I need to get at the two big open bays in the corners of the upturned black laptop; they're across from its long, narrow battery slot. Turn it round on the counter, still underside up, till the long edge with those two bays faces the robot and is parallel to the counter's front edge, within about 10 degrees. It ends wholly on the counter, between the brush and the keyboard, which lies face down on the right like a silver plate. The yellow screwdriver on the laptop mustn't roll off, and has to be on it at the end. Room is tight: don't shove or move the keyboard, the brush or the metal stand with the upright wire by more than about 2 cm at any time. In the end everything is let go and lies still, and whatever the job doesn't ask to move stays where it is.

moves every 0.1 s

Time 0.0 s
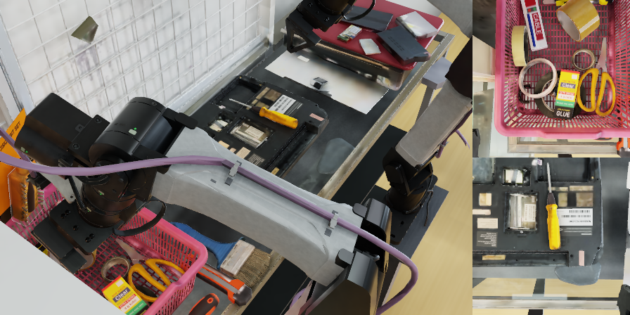C547 R530647460466591525557499582090 L450644349459586528557501582090

R504506510498496498460 L504507520498512500460
R508513520495492497460 L508514540496525501460
R510518528493488495460 L511520557494535501460
R509518528492485496460 L510523561493539502460
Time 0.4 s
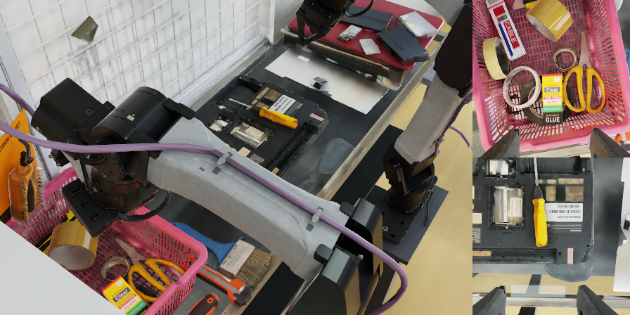C547 R533652468470594519555500583031 L453648361467588533575504566032

R507515524493482497460 L508521561494540503460
R508513522493481497478 L509520561495541503478
R508513521492481497500 L510519562496541503500
R508514522491481497500 L510515564497542503500
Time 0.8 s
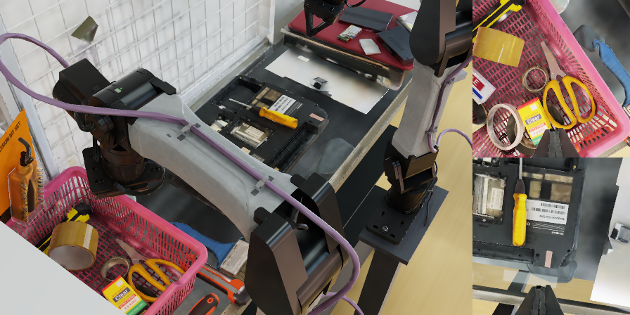C547 R536657478472595511545503589000 L456656377480591536594507535000

R510519520490481497500 L510515564498543503500
R510522517490481496500 L511517563498543503500
R510530514489482496500 L512529557497543502500
R509537512489482496500 L513537552497544502500
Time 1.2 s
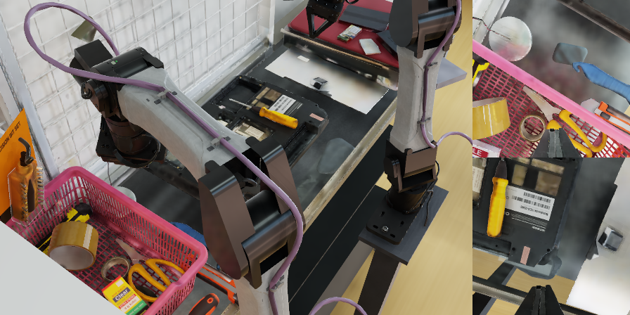C547 R539665489477597500532508595000 L458664396494593536599509493000

R509544511489483496500 L513546547496544502500
R509548512489483496500 L512549546497545501500
R509547514491484496500 L511548546498544501500
R509547516492485496500 L511546544498542501500
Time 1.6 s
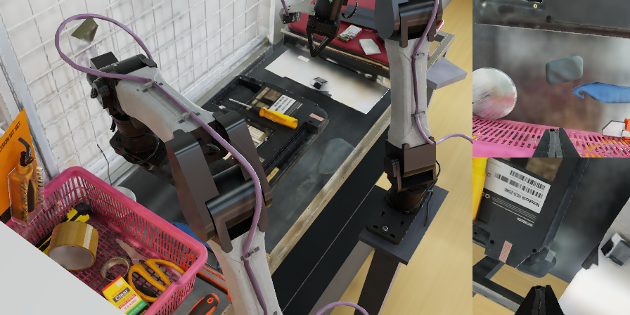C547 R542681494482597486518518597000 L460682410508596528587507452000

R507535514494488497500 L510534534499534500500
R506524511496490498500 L510524525500527500500
R504510504497493499500 L508510513501517499500
R503502499498495500500 L506502507501510498500
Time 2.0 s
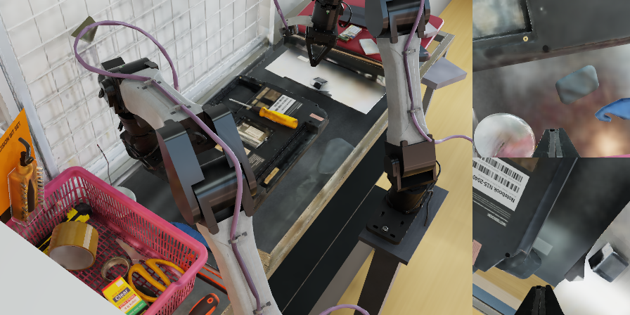C547 R543692499487597481509521597000 L461692419513596523570508429000

R503499497498497500500 L506499503501506497500
R503499496497498500500 L506500502500504497500
R503499495497499500500 L507502500499503496500
R503499495496499500500 L507502500499502496500
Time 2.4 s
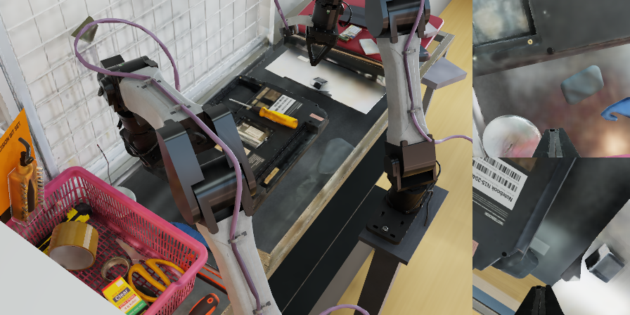C547 R543692499487597481508520598000 L461692420513596524568510427000

R502499494496500499500 L507502499499502496500
R501499494496500499500 L506501498499501497500
R501500493496500499500 L504500499
R500501495 L502500500
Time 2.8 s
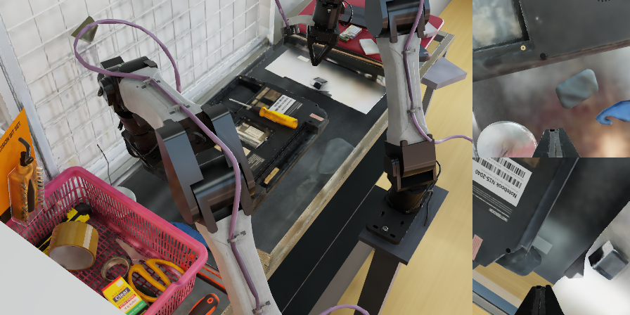C547 R544691499487597480507521597000 L462692420516596524567507426000

R500501497 L501500500
hold
hold
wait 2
R499521498 L503522501
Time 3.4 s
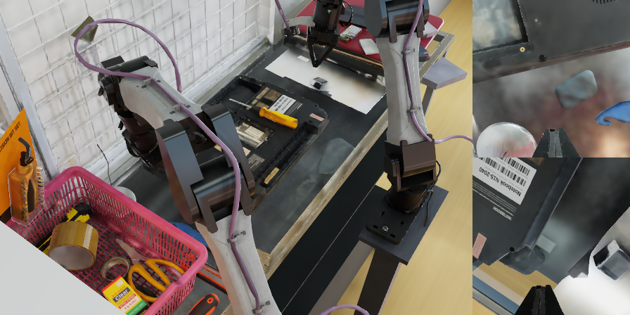C547 R544692498488597478508523597000 L463692420516596524567507426000

R500542495 L506543503
R500556494 L508558503
R498557499503501501500 L505557508
R495547507507501502500 L499546512504499502500
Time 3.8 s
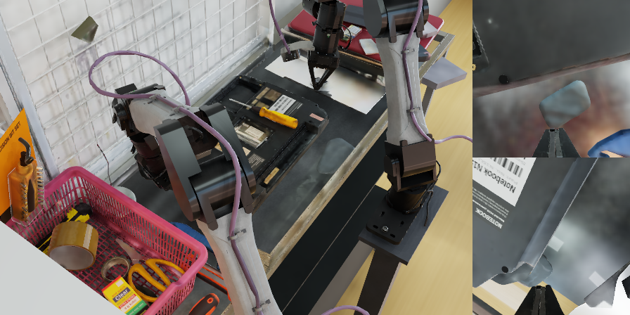C547 R545706493489596473508528596000 L467709418519596519565502424000

R493541508507501502500 L496538513504498503500
R491530503505501502500 L498525516504498503500
R488522498504501502500 L502517517504498502500
R486513489501501502500 L507510519504499501500
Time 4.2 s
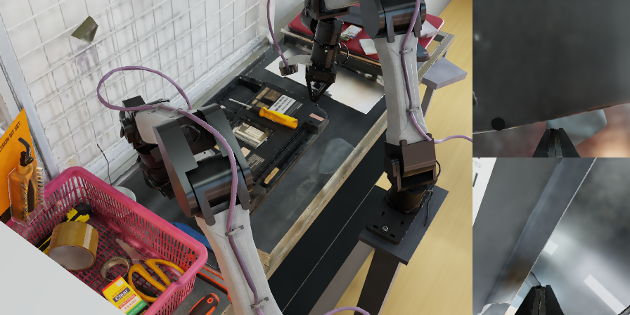C547 R544715493489596476507525596000 L467717422518596522565505424000

R484507483498500503500 L509505520505500500500
R486501478495501503500 L511502522507501498500
R487498473492501504500 L512499525509501497500
R491497461489500505500 L516499526509502495500
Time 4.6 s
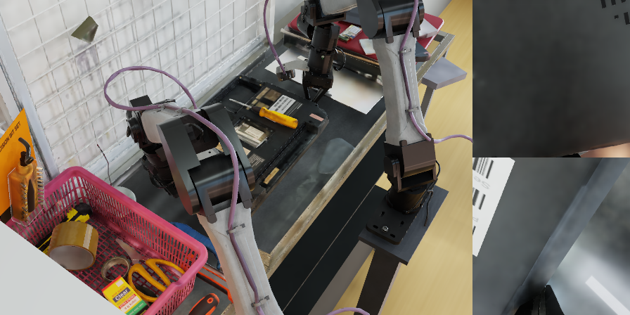C547 R543717491488596476507525596000 L469718424518596522565505424000

R494496450486500505500 L520500529509504493500
R501495439484500506500 L524500531509505491500
R506495427481500506500 L528501533508506489500
R510494421482499507500 L530501534508506488500
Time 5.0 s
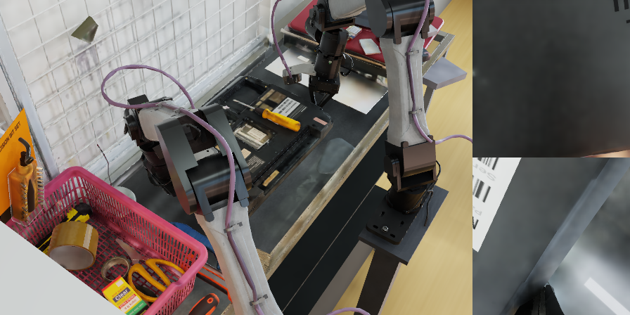C547 R547717486486597479510523597000 L469719425520596519566501425000

R508493421483498509500 L532500535507507487500
R506493424486497511500 L535501534506507486500
R503492428488497513500 L539501533505507485500
R500493431490497514500 L543501531504508485500
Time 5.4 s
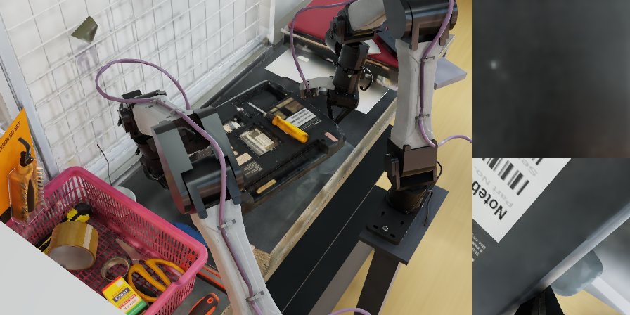C547 R556717473485596478510524597000 L466719429523596517566498425000

R499493435492498514500 L546501528503508484500
R497494438493498514500 L549502528503508484500
R497494439494498515500 L552503527503507484500
R495495442494498514500 L554503526504507485500
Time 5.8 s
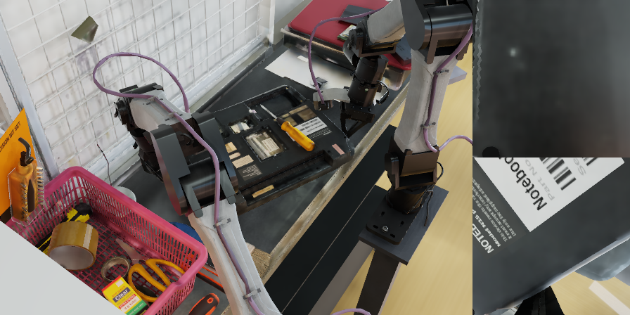C547 R560716464482597482510520598000 L466719432525596515565495424000

R494496444494498514500 L556504524504506485500
R491496449493498514500 L557504523504506486500
R489497452493498514500 L558505522504506486500
R487497457493499513500 L557505520503506486500
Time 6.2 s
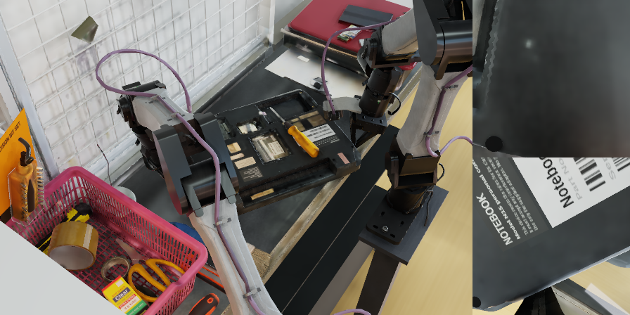C547 R564716456480597486509516598000 L467719434525595516565496424000

R486497459493499513500 L557505519503506486500
R487498467493499511500 L546504518503505489500
R489499475494499509500 L536502515503503491500
R493500486497499506500 L519499513504501496500
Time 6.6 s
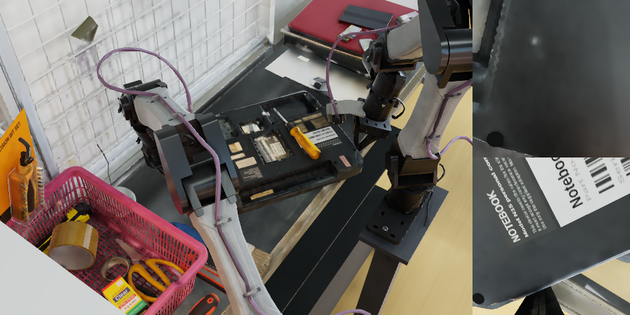C547 R565715453479597489509513599000 L467719436525595517565497424000

R499501494500500503500 L502496512504499501500
R503493497501500502500 L495486511506498503500
R507484500501500501500 L487477509507498504500
R504467506 L490460505509497505500
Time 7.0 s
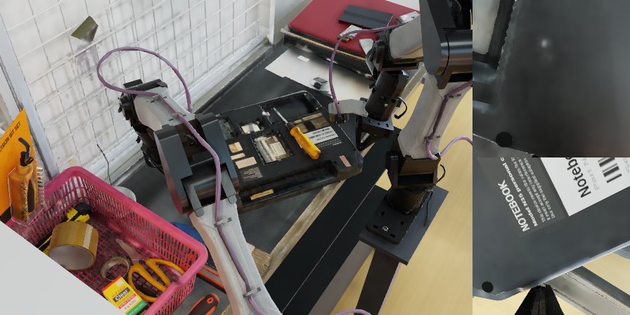C547 R567713453478597488509514599000 L467719436524595518565498424000

R499452513503499499500 L493443500510497507500
R484454523502499497500 L508437490510496509500
R471463527499499495500 L518440482509495510500
R458477534496500492500 L530456473506493512500
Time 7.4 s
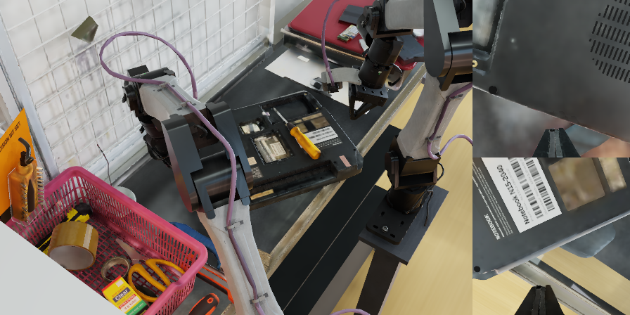C547 R562700462479597493504508600000 L470706432521595523567504426000

R454486541496503490500 L537469473505493512500
R453489547498505489500 L539478471504492513500
R453488549499506489500 L535479471505491513500
R453488550500506489500 L532477472506489514500
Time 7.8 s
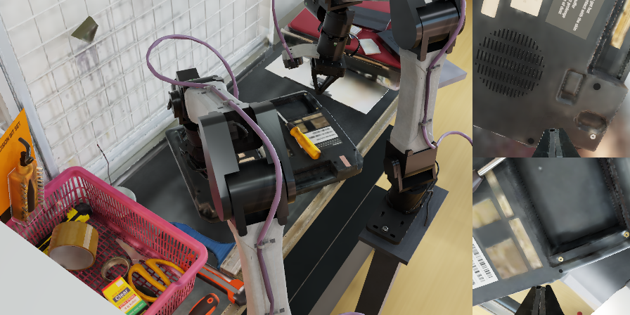C547 R542695481488599490502511599000 L489700417512597521567508427000

R454488549499505488500 L532476472506488514500
R457489545499504488500 L532476473506488514500
R460489541498504488500 L530479472505488513500
R473491526497503489500 L520483478505489511500
